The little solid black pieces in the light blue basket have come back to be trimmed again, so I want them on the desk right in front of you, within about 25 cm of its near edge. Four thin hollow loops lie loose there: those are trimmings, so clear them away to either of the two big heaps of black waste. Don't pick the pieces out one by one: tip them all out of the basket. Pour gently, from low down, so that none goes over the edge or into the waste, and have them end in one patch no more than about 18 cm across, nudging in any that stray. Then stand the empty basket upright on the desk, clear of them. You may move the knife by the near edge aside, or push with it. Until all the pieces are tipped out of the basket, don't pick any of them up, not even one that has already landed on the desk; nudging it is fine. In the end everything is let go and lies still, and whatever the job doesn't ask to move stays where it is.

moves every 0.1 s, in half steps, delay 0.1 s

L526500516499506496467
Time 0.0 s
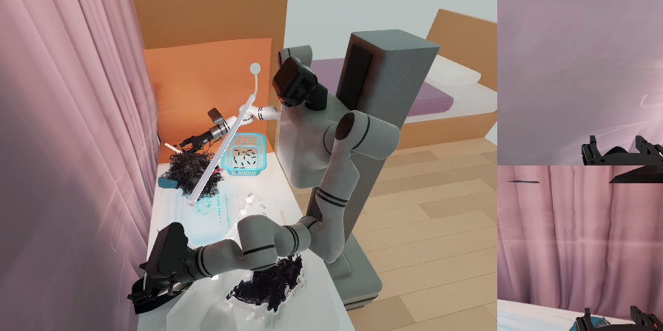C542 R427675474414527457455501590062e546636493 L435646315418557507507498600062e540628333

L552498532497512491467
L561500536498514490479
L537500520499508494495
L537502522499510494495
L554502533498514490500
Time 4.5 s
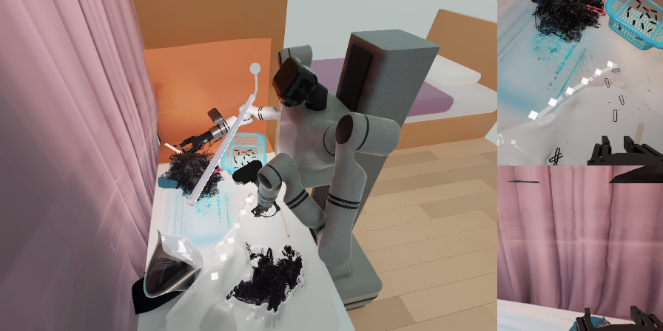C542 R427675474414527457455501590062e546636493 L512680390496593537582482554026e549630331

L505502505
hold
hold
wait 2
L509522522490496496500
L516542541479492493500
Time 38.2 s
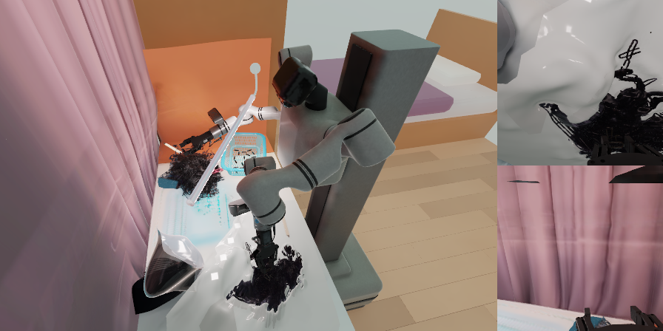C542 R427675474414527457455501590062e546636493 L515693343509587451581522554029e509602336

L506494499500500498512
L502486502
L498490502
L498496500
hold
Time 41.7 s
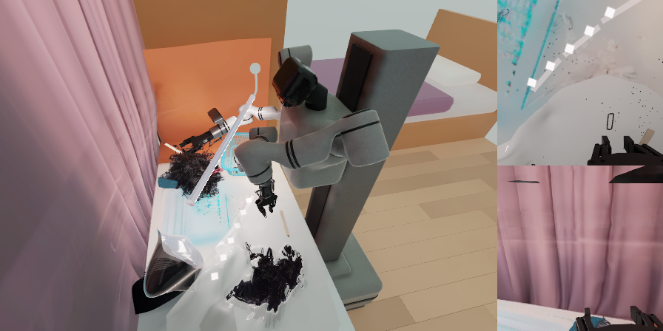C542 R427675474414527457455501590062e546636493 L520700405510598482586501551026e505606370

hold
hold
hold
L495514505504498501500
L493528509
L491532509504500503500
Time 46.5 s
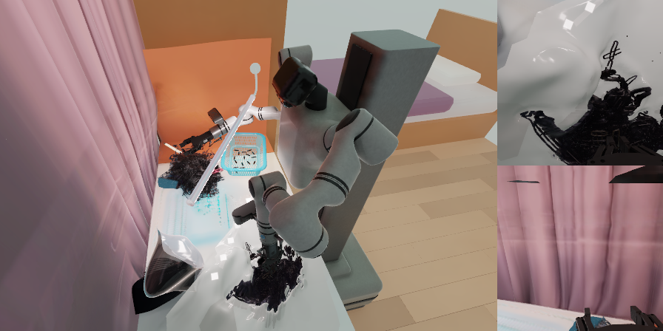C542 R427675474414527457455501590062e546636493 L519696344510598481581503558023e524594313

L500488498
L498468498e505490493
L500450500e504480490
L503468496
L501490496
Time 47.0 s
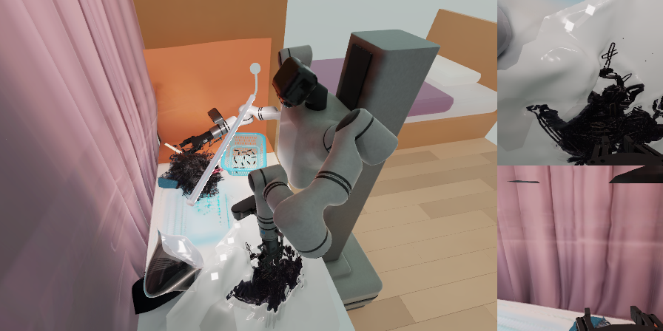C542 R427675474414527457455501590062e546636493 L519689344511598481581502558025e525592312

hold
hold
hold
R530504503501496506481
R560510507504492511481
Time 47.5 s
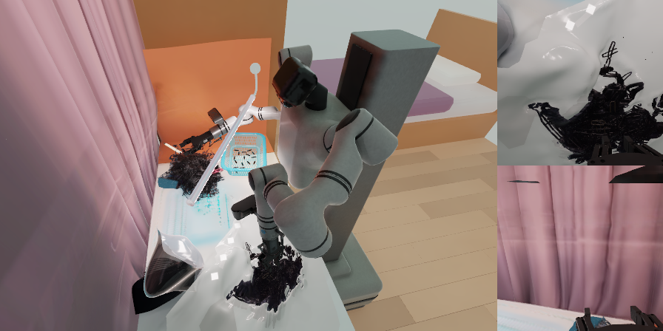C542 R429675474414525455453498588055e547635492 L519689343511598481581502559025e525591312

R571516511502494510489
R545508507501496508500
R548508505501496506500e527490510
R562506506504494511500e534488513
R575512514505494509500
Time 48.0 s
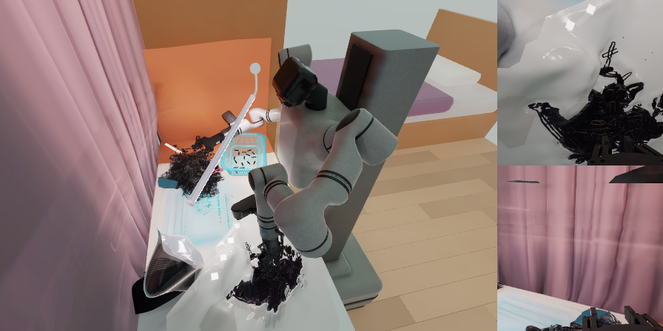C542 R444678476415519451449490585044e553635492 L519689343511598481581502559025e525591312

R547506509503496507500
R546502505505496505500
R562500504509494507500
R574504507509494507500
R547504507505496505500e526484516
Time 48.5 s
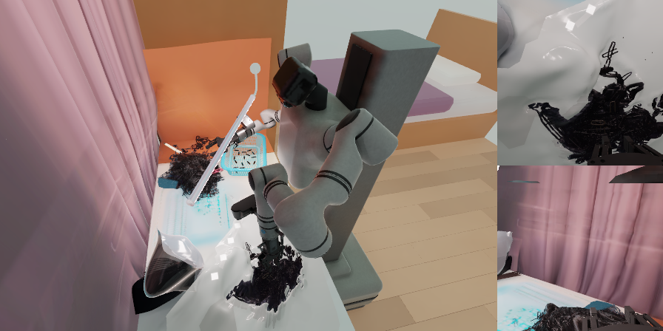C542 R460679476417516447445481581044e561632492 L519689343511598481581502559025e525591312

R548500505508496503500e532480517
R564498506512494502500
R574498505514494502500
R550500502508496501500
R550498502510494500500
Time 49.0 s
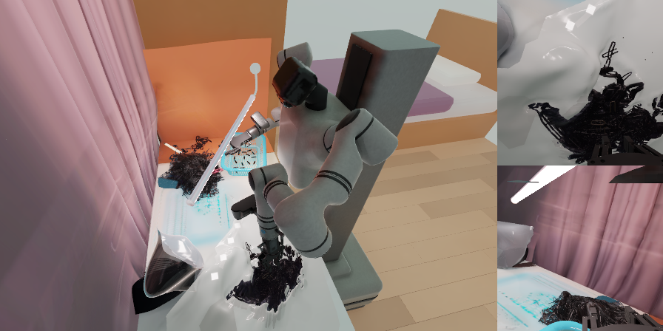C542 R473678477418519445442472577044e570627493 L519689343511598481581502559025e525591312

R563494500516492498500
R575494501519492497500e554460504
R553498500510494498500e537468510
R550496506513494496500
R562492502519490495500
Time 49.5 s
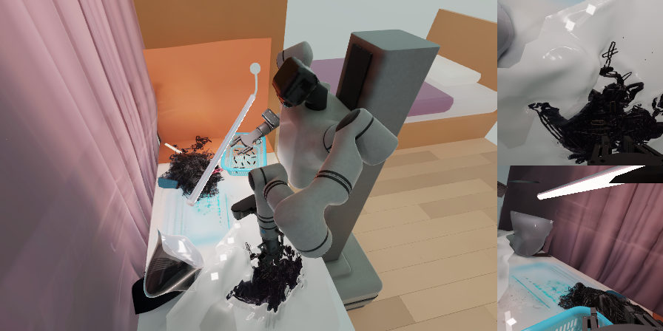C542 R487676477423526442437463568044e580619493 L519689343511598481581502559025e525591312

R574494503524488491500
R576494506524486490500
R578496508526486488500
R556500507520490491500
R551504512520488489500
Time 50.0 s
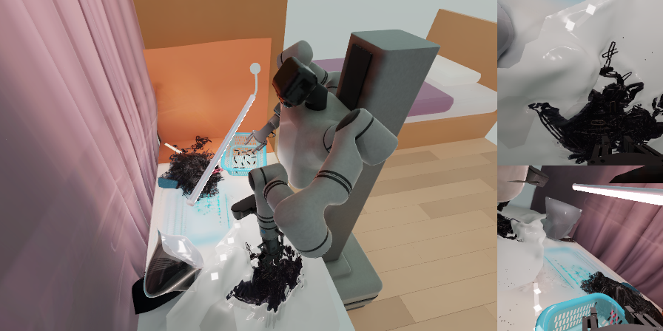C542 R505674477432544441427456552044e589608493 L519689343511598481581502559025e525591312

R558506517526480488500
R560514530530478486500
R554522533530478486500
R541528537526478488500
R531530537522478489500
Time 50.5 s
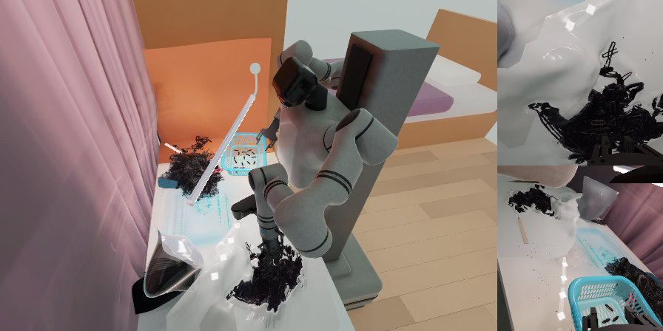C542 R518678483449565443414456526044e593600497 L519689343511598481581502559025e525591312

R519524531517482493500
R512520524513486494500
R509518522511490496500
R505516519509492497500
R506514515507492497500
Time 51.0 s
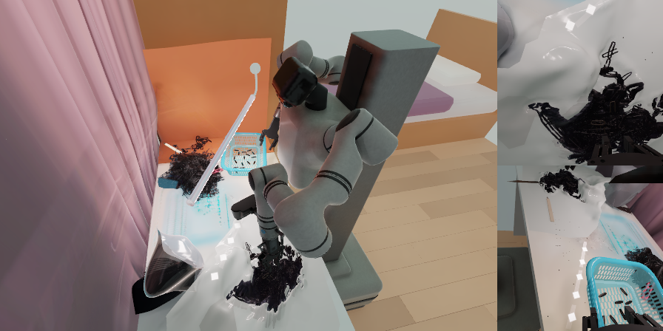C542 R522684490459573445410458511044e590599503 L519689343511598481581502559025e525591312

R504510513504494499500
R504510511504494499500
R504510511505494497500
R504510511505494497500
R505508507504496499500
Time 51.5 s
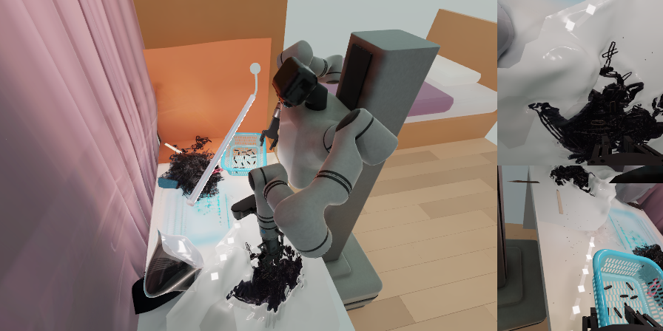C542 R523686493464576447409459504044e589599505 L519689343511598481581502559025e525591312

R502504502
hold
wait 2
R495514495
R489528492
R483534491
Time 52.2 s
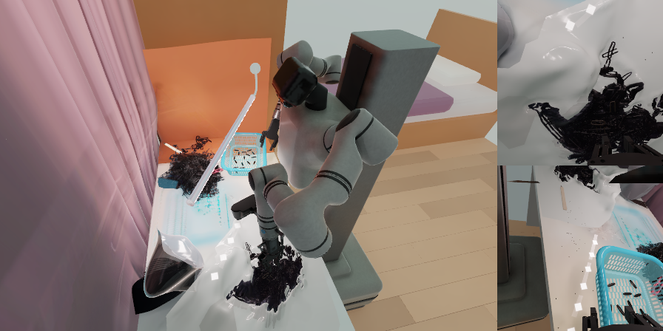C542 R522689492464577447409460503044e588600506 L519689343511598481581502559025e525591312

R483532491
R485528492500500500487
R487524494500500500487
R492512497498500502461
R496504497498500502467
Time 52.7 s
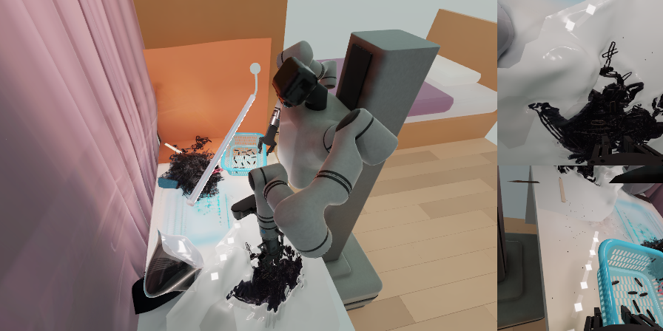C542 R519696491464577447409459502019e585605506 L519689343511598481581502559025e525591312

R498500498500500500481
R498500500500500500486
R498500500500500500486
R500500500500500500486
R500492500
R498484500
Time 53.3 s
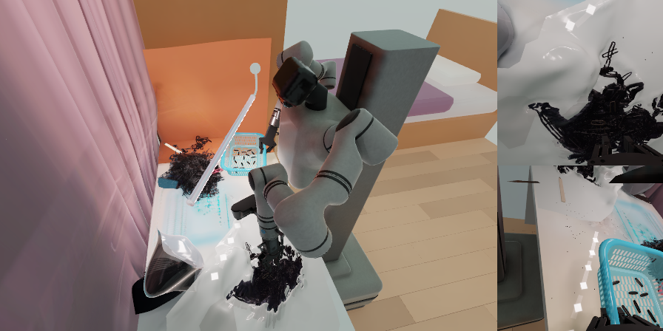C542 R519696491464577447409459502015e585604506 L519689343511598481581502559025e525591312

R500466500
R500454502
R502472502
R502492502
hold
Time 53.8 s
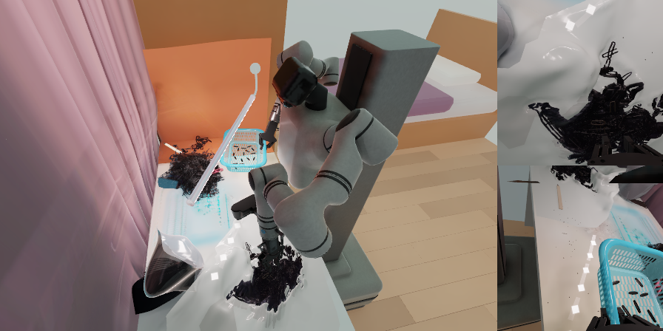C542 R519689491464577447409459502015e587602506 L519689343511598481581502559025e525591312

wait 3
R494486487488510502490
R490474472473520502490
R487472468469524503490
R483472469471524506490
R480472471471524506490
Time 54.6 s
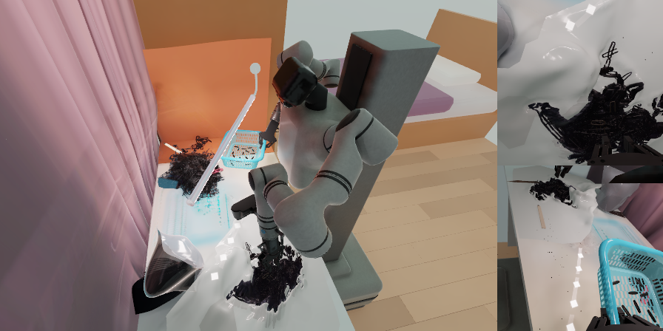C542 R517684486456566440411460521015e587603504 L519689343511598481581502559025e525591312

R480470473471522506490
R480470475472522508490
R480470475477522507490
R480468473479522505490
R478464470479522503490
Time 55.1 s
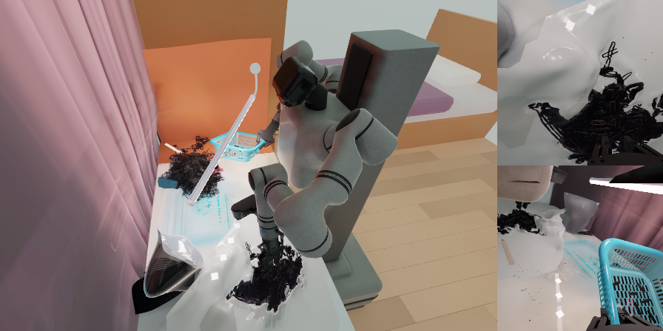C542 R512676479440549437420463548015e589606497 L519689343511598481581502559025e525591312

R483466469481522495490
R484468471483520489490
R486470474485520481490
R488472476483522477490
R489476478484520475490
